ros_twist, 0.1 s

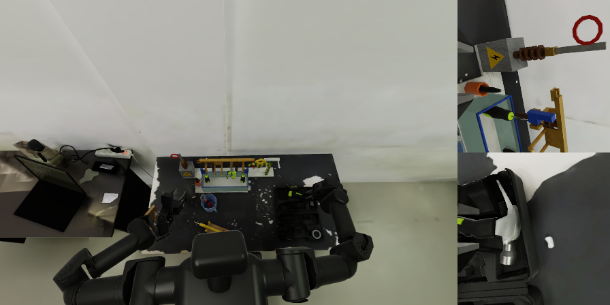R 372 -525 66, 5 23 -97, -97 25 0, 32. L 393 208 201, 83 -26 -50, -30 -95 0, 45. Camera 44 -28 1300, 46 -3 -89, -6 -100 0

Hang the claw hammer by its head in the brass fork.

right_twist: {linear: {x: -0.001, y: -0.015, z: -0.026}, angular: {x: 0.25, y: -0.06, z: 0.05}}
right_gripper: {position: 0.032}
left_twist: {linear: {x: 0.000, y: 0.000, z: 0.000}, angular: {x: 0.00, y: 0.00, z: 0.00}}
left_gripper: {position: 0.046}
